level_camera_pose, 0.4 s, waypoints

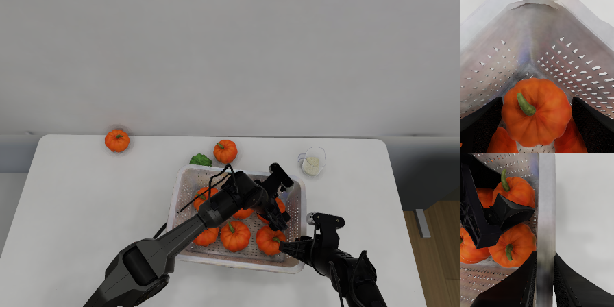R 184 824 226, -21 84 50, 95 29 -10, 14. L 127 871 332, 40 90 15, 55 -11 -83, 83. Camera 1002, 1 87 50, 100 -2 0
R546706307479584550595529490014 L532718333540590515555489417083

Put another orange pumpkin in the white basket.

R546706307479584550595529490000 L523701332543588519561487422084
